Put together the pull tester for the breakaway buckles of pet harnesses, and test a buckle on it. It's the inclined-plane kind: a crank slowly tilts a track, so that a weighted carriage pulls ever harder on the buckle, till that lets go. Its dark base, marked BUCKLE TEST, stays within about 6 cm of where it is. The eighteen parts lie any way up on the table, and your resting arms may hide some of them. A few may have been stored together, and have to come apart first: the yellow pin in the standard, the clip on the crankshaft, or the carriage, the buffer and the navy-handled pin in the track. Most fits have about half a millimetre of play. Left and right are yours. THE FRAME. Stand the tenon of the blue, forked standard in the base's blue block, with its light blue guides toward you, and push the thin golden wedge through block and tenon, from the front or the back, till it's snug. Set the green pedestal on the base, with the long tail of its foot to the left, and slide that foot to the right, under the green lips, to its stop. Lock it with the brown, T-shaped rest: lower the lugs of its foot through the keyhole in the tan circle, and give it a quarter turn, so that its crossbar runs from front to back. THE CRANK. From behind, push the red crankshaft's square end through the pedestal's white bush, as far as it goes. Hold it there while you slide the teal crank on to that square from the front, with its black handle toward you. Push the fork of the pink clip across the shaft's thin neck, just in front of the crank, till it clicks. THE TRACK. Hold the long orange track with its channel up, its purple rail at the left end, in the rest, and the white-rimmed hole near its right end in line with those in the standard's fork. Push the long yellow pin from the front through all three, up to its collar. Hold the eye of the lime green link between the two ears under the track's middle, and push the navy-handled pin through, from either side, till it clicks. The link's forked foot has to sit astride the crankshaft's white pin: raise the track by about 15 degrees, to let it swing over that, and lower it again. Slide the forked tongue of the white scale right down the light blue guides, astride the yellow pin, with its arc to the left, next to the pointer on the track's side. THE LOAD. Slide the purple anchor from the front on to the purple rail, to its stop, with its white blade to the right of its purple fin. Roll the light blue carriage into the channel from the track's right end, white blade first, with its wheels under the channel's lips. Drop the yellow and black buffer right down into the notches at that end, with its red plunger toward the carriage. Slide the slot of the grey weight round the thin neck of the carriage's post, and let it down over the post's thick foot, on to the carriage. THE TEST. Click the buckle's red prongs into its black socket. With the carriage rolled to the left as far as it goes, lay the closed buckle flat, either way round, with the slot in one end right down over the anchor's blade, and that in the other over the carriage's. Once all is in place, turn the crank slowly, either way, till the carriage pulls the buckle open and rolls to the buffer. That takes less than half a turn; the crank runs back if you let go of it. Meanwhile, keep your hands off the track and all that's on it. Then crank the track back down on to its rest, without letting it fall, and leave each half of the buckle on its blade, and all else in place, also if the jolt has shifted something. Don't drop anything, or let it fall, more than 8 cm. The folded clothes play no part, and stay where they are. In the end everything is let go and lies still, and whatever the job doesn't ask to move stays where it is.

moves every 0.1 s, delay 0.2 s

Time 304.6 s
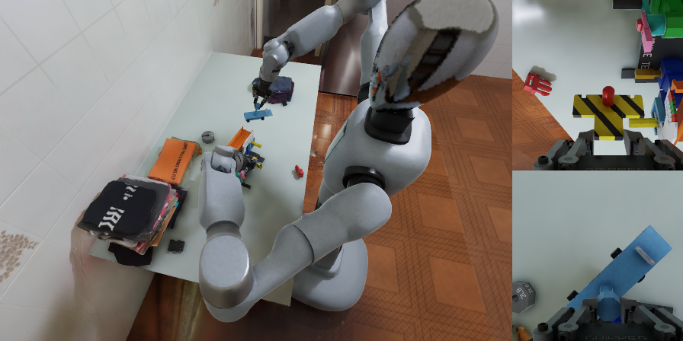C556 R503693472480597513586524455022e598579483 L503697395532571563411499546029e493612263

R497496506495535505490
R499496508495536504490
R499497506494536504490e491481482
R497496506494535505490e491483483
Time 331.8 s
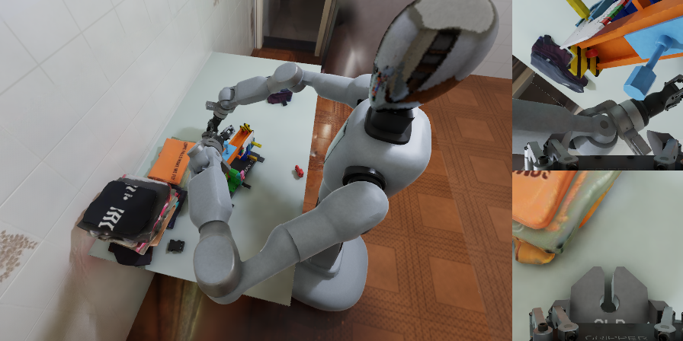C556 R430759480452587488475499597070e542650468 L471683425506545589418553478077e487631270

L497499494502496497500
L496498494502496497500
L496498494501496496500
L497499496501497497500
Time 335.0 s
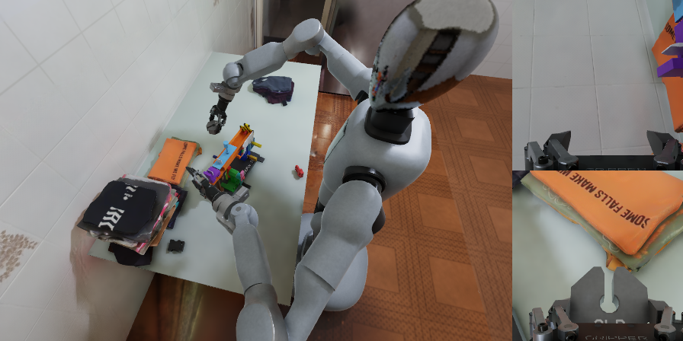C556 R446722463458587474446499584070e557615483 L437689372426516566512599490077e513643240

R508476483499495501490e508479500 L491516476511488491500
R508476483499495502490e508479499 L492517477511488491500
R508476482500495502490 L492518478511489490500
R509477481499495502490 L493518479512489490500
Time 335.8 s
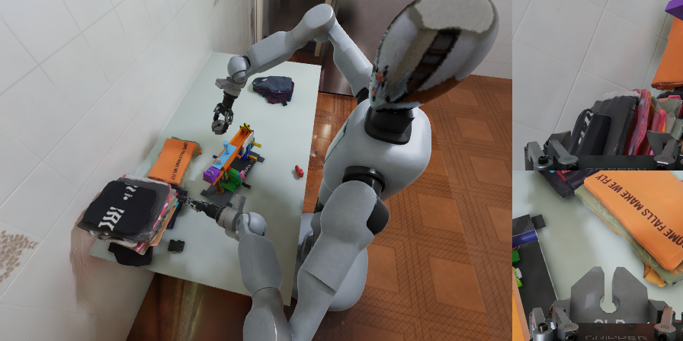C556 R456710451462587468435499576070e564604484 L431703352412520543535588532077e516650240

R510480481499494502490e508483497 L496519481513489490500
R511481480499494502490e507482496 L496519482513490491500
R511482479500494501490 L496519483513490492500
R511483478499493501490 L496521481513489491500
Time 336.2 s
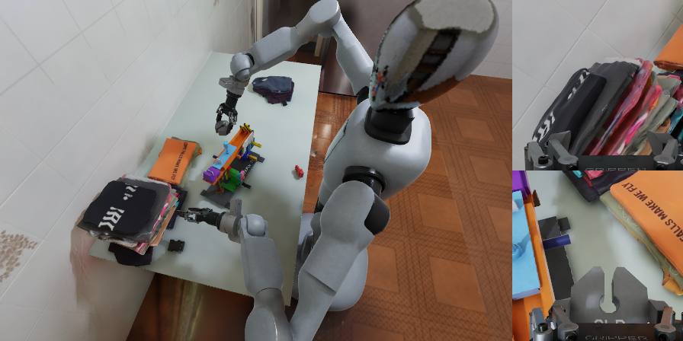C556 R462705444464587465429499570070e567600485 L429711344409525533540574553077e517652240

R511485478499492502490 L497520483513489491500
R511487479499492502490 L497519483513489492500
R512491478499491501490 L498520484513489492500
R511495477499490501490 L498521484513489492500
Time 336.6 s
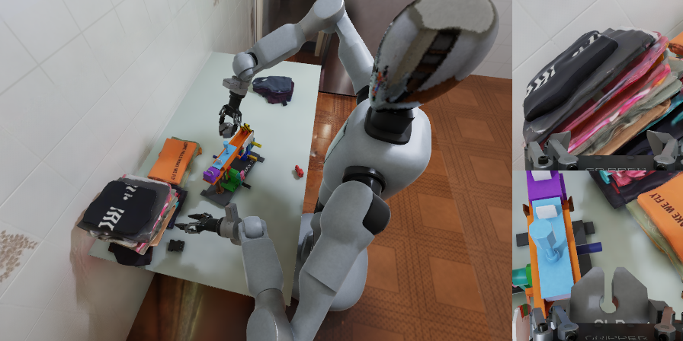C556 R468701437468587462422499563070e569596484 L428719336408532524539557573077e518655240

R510500478499491501490 L498521486514489492500
R508503478499491501490 L499521485513489492500
R506509479499493501490 L499520485513489492500
R505513480499495501490 L500521486513488493500e506511501
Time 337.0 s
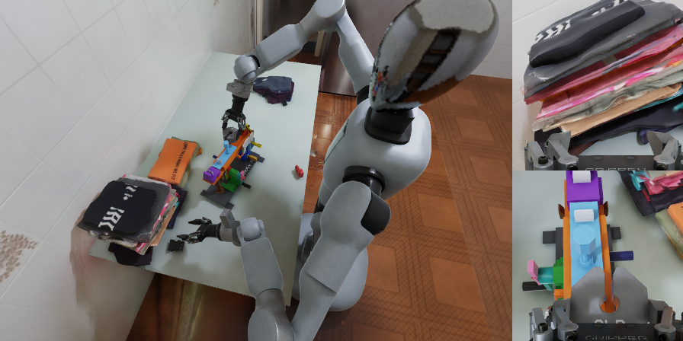C556 R473702429472586458415498553070e569595483 L428728329409539517532536588077e519657240

R502507487499497501490 L499512493508493496500e505510501
R499499493 L500512494507494496500
R497495497 L499512492508492496500
R497495497 L501514492508492496500
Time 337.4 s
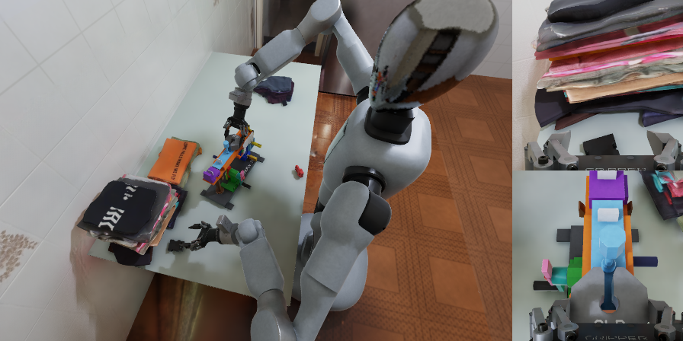C556 R475707424475586457412498548070e567597483 L429735325411545512522519596077e521660240

R497495497 L500508496505496498500
R497495498 L500506496504497499500
R497496498 L500507496504496498500
R498497499 L501509496504496498500
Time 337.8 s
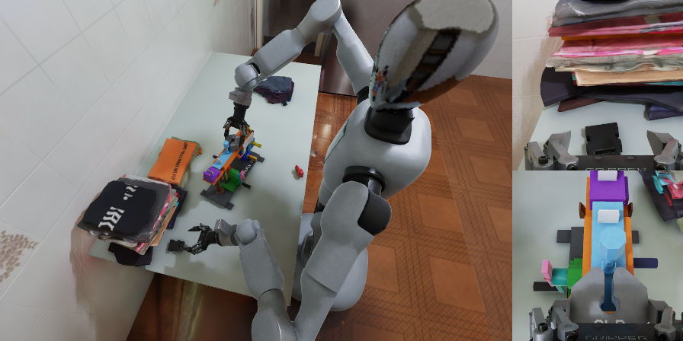C556 R475707424475586456412498547070e566597483 L429740323412548509515509598077e521661241

R499498500 L500507497504496498500
L501508496504496498500
L499506497504496498500
L500506498503497499500
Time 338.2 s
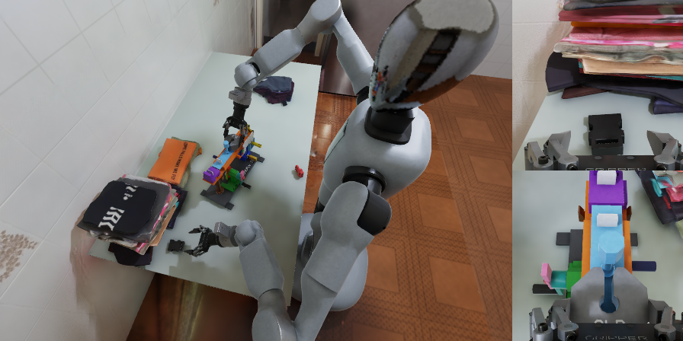C556 R474706423474586456412498547070e567596483 L430743321414550507510503599077e522662241

L499502499
hold
hold
hold
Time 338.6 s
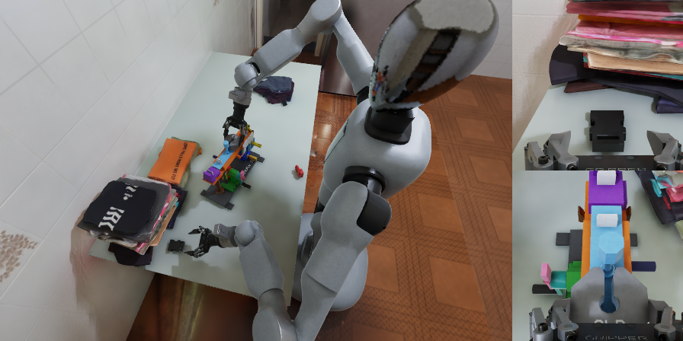C556 R474706423474586456412498547070e566596483 L430744321414551506507500600077e522663241

R499500498499500499490
R498500497498499498490
R498501496498498498490
R499503496
R498502495
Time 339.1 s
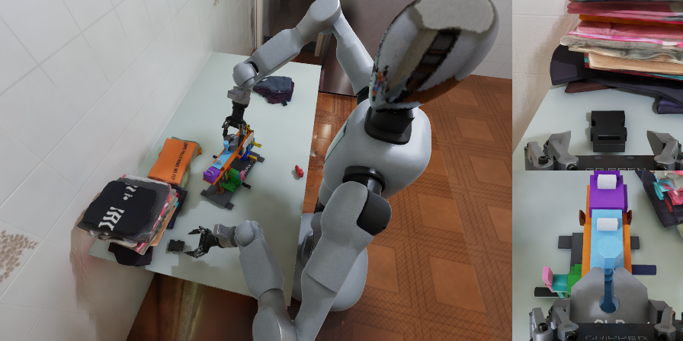C556 R474705422476585454411500546070e565597482 L430744320414550506506500600077e522663241

R497502493
R498502496
R498502496
R498502495
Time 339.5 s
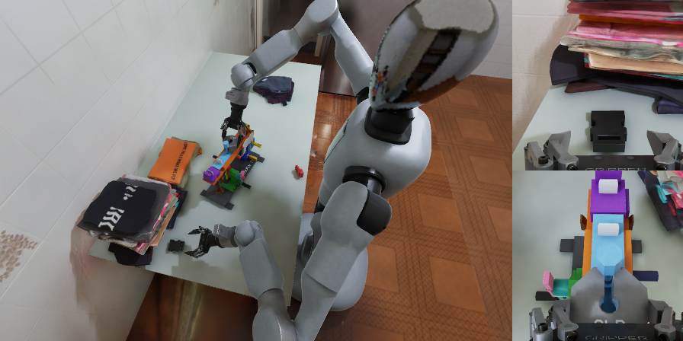C556 R473705420477585453411501546070e564597481 L430744320414550506506499600077e522663241

R498502495
R498502495
R498502494
R499502496
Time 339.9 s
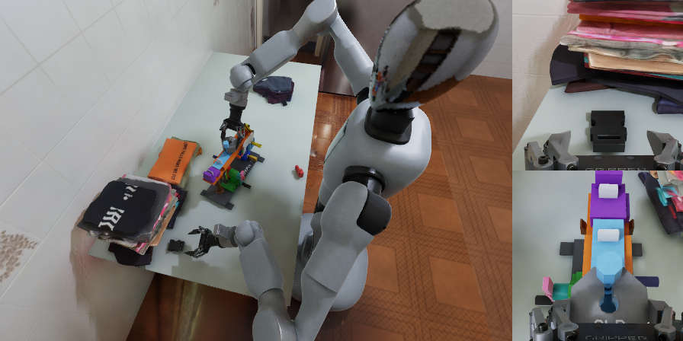C556 R472705419477585453411501546070e562597480 L430744320414550506506500600077e522663241

R498502496
R498502494
R498502495e498506501
R498502496e498506501
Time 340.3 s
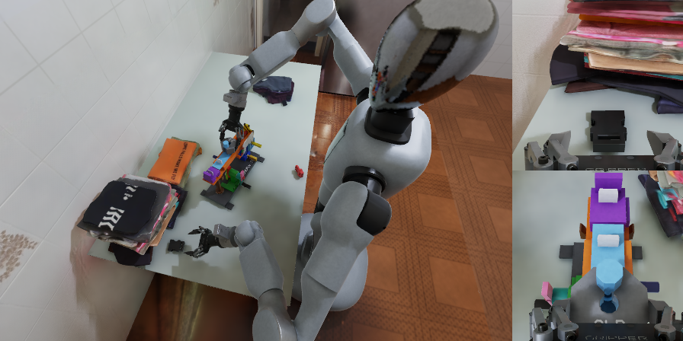C556 R471705417477585453411501546070e561597480 L430744320414550506506500600077e522663241

R498502495
R499502497
R498502495
R497502495
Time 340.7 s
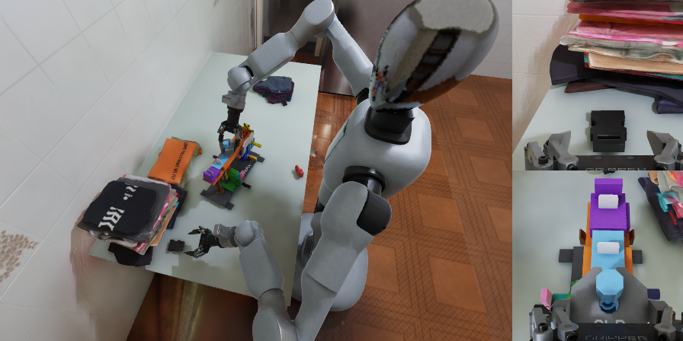C556 R470705415477585453411501546070e560598479 L430744320414550506506500600077e522663241

R498502495
R499503497
R499503497
R500504498
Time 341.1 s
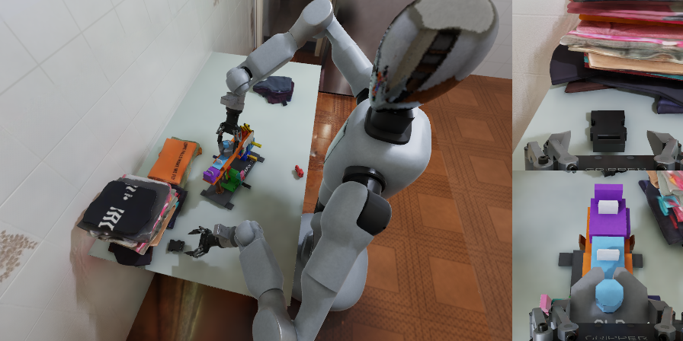C556 R469705413477585453411501546070e559598479 L430744320414550506506500600077e522663241

R500506499
R501507500
R501507500
R501507500
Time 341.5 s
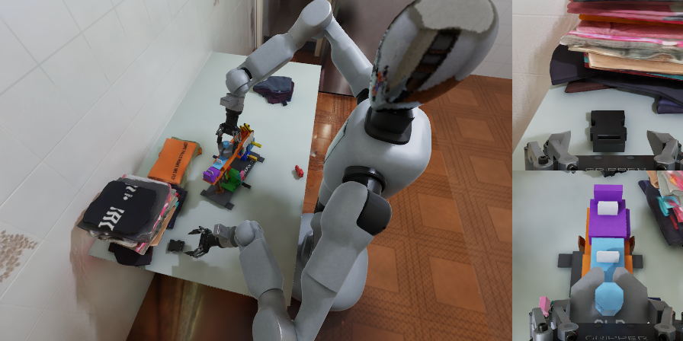C556 R468706412477585453411501546070e558599478 L430744320414550506506500600077e522663241

R501508501
R502510500
R502511500
R500500500
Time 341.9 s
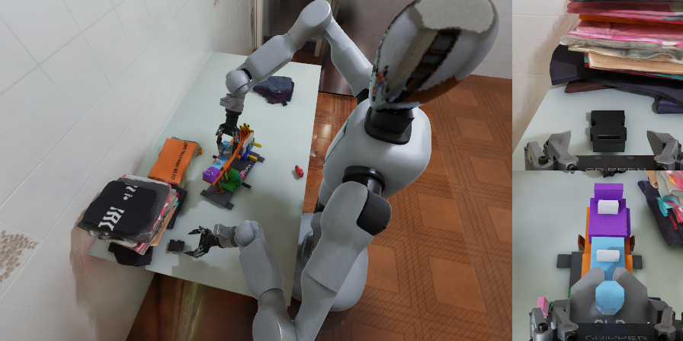C556 R468707412476585453411501546070e558599478 L430744320414550506506500600077e522663241

R500500500500500500490
R499498500
hold
hold
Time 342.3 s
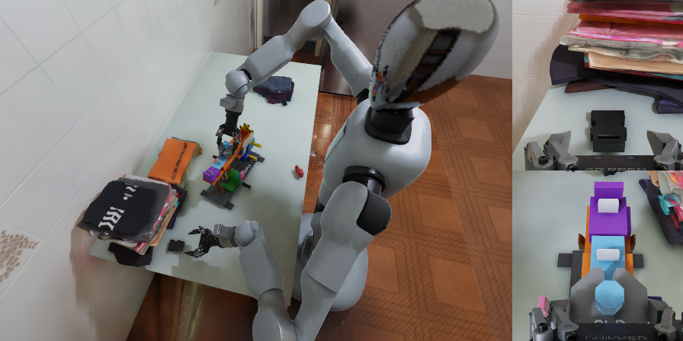C556 R468707412477585453411501546070e557599478 L430744320414550506506500600077e522663241

hold
R501501500
R503501500
R502503500
R501504500
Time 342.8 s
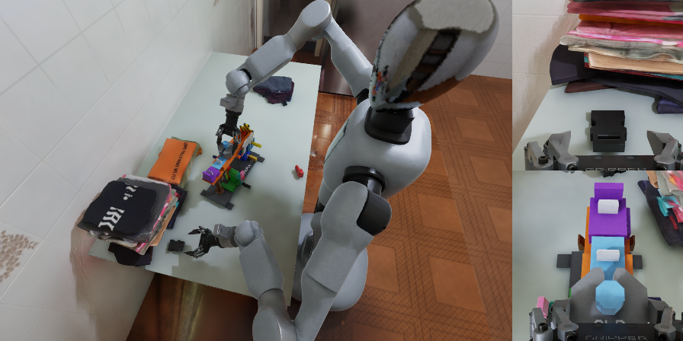C556 R468707412476585453411501546070e558600479 L430744320414550506506500600077e522663241

R501505500
R502507500
R502507500
R502507500
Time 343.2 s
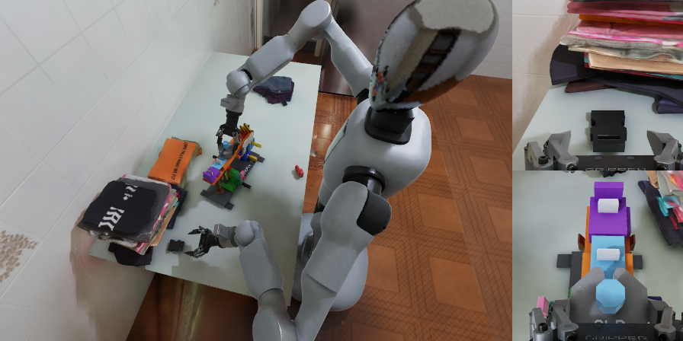C556 R468708412476585453411500546070e558600479 L430744320414550506506500600077e522663241

R501505500
R501504500
R502504500
R502504500
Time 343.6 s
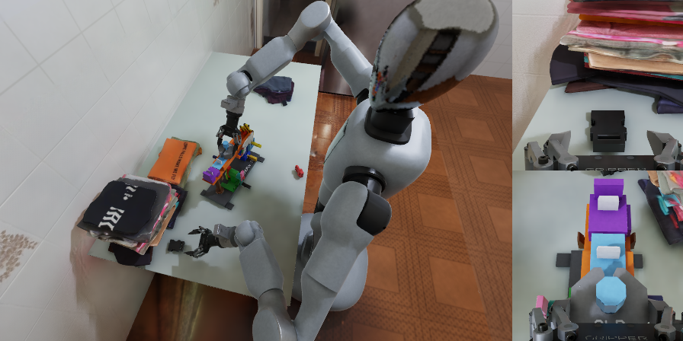C556 R468709412476585453411500546070e558600479 L430744320414550506506500600077e522663241

R502504500
R502503500
R502503500
R502503500
R501502500
R500501500
R500501501500500499520
R501501501500500499520
R501501501500500500518
R502502501500500500506
R502502502
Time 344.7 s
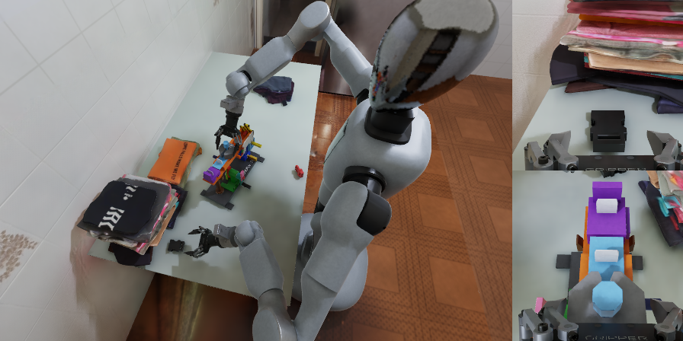C556 R468708412476584452411500545086e557601479 L430744320414550506506500600077e522663241

R502502502
R502502501
R501501501
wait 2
R504489507 L489509502500500499494
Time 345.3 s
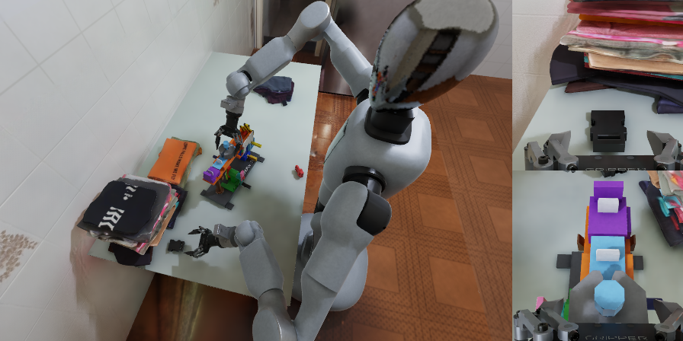C556 R468709412476584452411500545089e558600479 L430744320414550506506500600077e522664242

R507477514 L478519503500500499494
R507468517502497500500 L470522501499500500495
R508469515503494500500 L468521498
R516476511504490501460e516490504 L467519498
R525484509504487501460e517493506 L467518498
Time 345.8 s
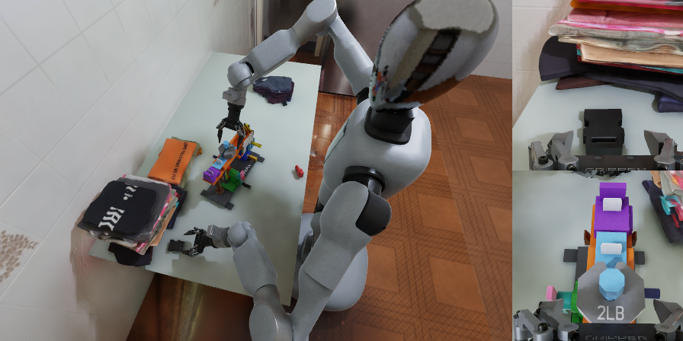C556 R472701417479585453409501542089e563596480 L422752323414551507508499600072e520669246

R531492503503487500464 L477511497
R532497502503489500484 L488505496
R534503501503490500494 L494502498
R535506501503491500500 L495501500
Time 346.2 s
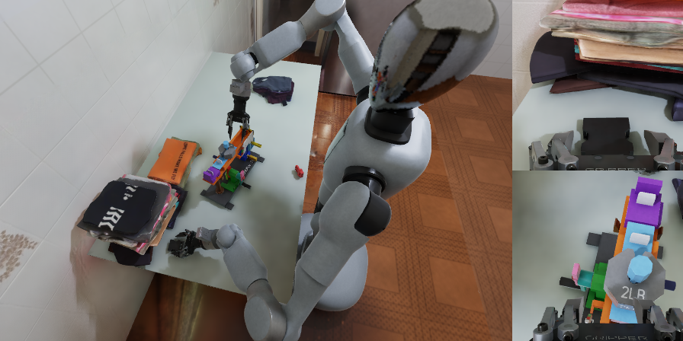C556 R482696421486588455404499526047e569593482 L412758322414551506507500600072e518673251

R535508500502491500500e519504510 L497500500500500500460
R535509500502492500500e519507511 L498499500500500500460e503504500
R533510498501492500500 L499499500500500500460
R533511498502492500500 L500500499500500500460
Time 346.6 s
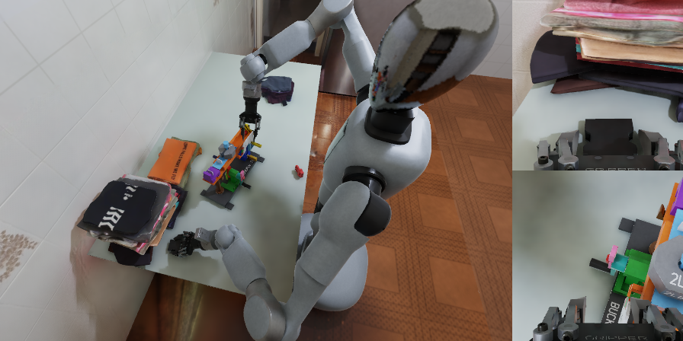C556 R496699422492590458401498514044e576592485 L411758322414551506507500600054e517674251

R533513500502493500500 L499500500500500500460
R532513499502493500500 L499499500500500500460
R531515499502493500500
R531515499502493500500e515511509
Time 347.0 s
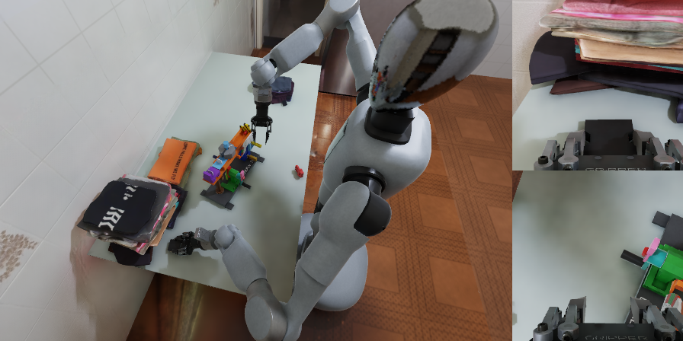C556 R509704423496591460400497503044e582594488 L411758322414551506507500600048e518675251

R532516499501494499500e516514509
R531517498501494499500
R530518499501493500500
R531518498501493500500
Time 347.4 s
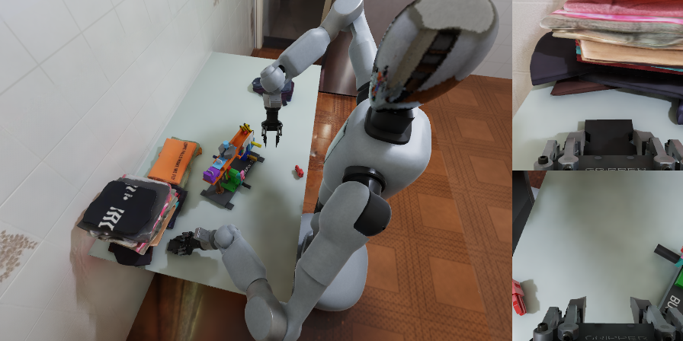C556 R521711424500593463400497494044e588598491 L411758322414551506507500600048e518675251

R531519499501494499500
R530519499502493499500
R529520499502493499500
R529521498501493499500e509514506
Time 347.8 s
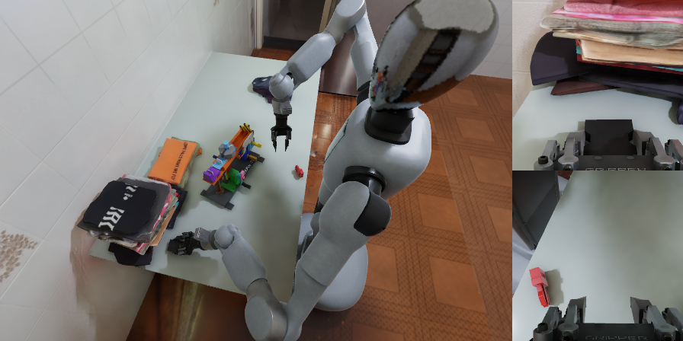C556 R533719424504594466401498484044e592600493 L411758322414551506507500600048e518675251

R529522499501492500500e508516506
R528521498501492500500
R518512497501496499500
R515511498501496499500
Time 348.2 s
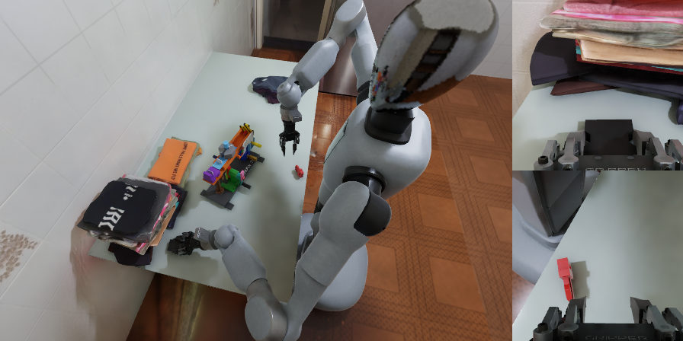C556 R544728425507595469404498473044e594604494 L411758322414551506507500600048e518675251

R514513500502494500500
R516513499501494499500
R511509498501496499500e499506501
R508508499501496500500e496505501
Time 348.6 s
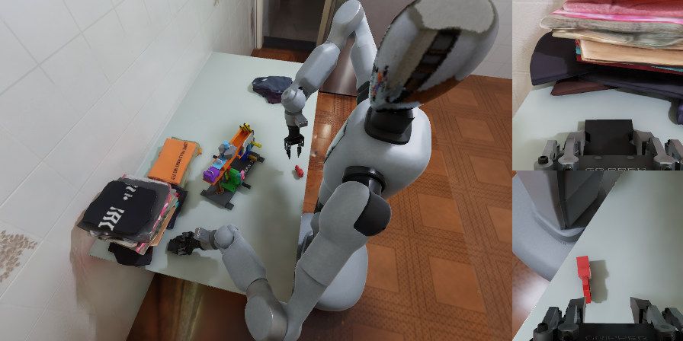C556 R550733425509596472406500467044e593606495 L411758322414551506507500600048e518675251

R507507498501495500500
R506507499501495500500
R505506499501495500500
R506506499501495499500
